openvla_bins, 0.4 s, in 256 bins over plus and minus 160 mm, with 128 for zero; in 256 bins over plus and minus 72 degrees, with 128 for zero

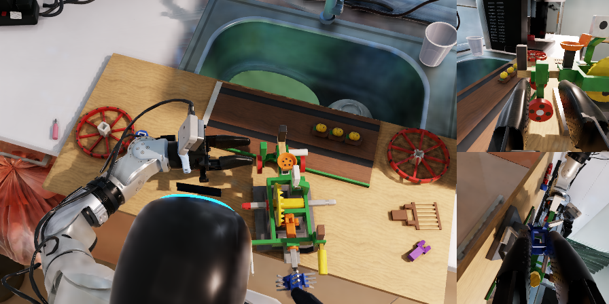R 108 218 755, -65 -49 57, -37 -45 -81, 16. L 27 -2 862, 100 -6 -3, 4 86 -51, 28. Camera 860, 0 -47 -88

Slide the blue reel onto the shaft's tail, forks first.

128 125 129 128 130 128 0 128 128 128 128 128 128 93
